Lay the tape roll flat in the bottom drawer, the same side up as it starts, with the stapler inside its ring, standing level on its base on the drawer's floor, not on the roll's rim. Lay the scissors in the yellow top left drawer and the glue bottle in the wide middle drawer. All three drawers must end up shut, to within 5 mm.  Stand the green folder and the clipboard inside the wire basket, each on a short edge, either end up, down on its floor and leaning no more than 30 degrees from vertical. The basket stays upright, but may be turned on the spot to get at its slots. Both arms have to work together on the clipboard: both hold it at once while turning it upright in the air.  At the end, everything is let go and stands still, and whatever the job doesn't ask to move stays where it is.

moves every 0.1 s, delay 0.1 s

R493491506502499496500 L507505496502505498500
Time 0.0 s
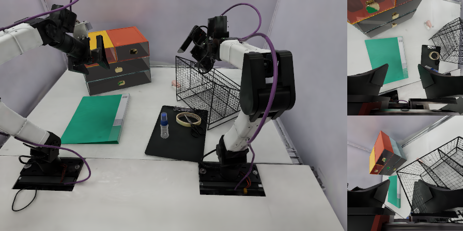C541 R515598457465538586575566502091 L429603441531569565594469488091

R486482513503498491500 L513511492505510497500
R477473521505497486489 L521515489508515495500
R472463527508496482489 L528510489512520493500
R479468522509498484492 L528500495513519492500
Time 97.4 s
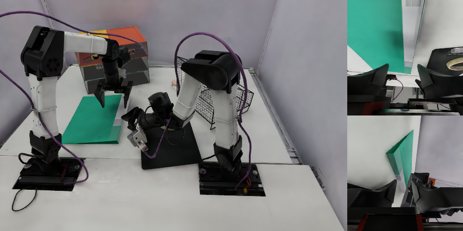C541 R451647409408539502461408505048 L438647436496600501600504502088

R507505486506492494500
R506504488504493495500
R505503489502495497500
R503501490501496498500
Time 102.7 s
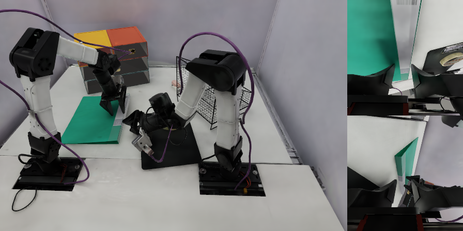C541 R453648406410544497456410496048 L441655435523597503597477505049

L500498500498502500524
L497493499498502501516
L496484500498501502524
L496476501499501502514
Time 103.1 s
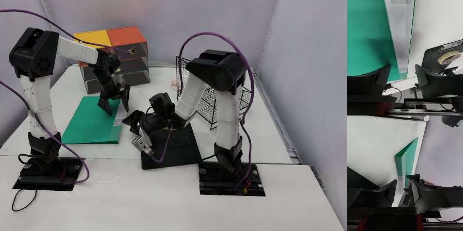C541 R453648406410544498456410496048 L442654435525597502597475504076

L497476502500501506510
L496481500501501510500
L494488496500501514500
L495492493499500518500
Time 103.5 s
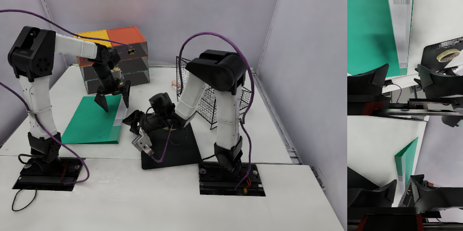C541 R453648406410544498456410496048 L441649435521598502598479503088

L495494494499499517500
L494495495500498517500
L491498495499497518500
L491500496498497515500
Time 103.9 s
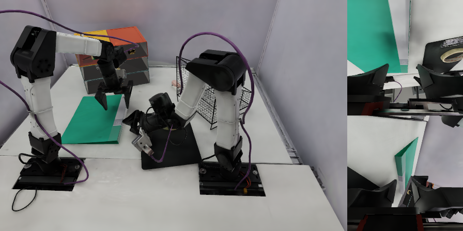C541 R453648406410544498456410496048 L441646432508600503600492501088

L494501499498497511500
L494504501498497508500
L496505502498498506500
L498504503499498505500
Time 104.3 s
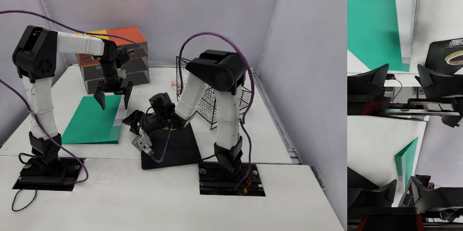C541 R453648406410544498456410496048 L440646431500600502600500502088

L499504503499498504500
L499503503499499503500
L499502501
hold
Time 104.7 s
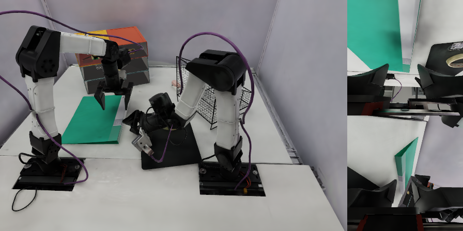C541 R453648406410544498456410496048 L439647432497600501600503503088

hold
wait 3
L501511500
L501522500
L501529500
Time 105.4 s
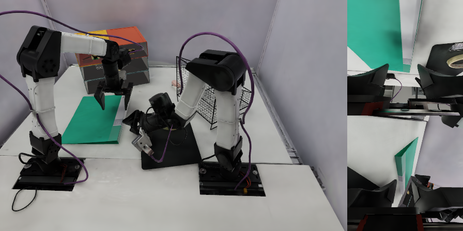C541 R453648406410544498456410496048 L439647432496600501600504503088

L499534499
L500525500
L501521502
L501518502
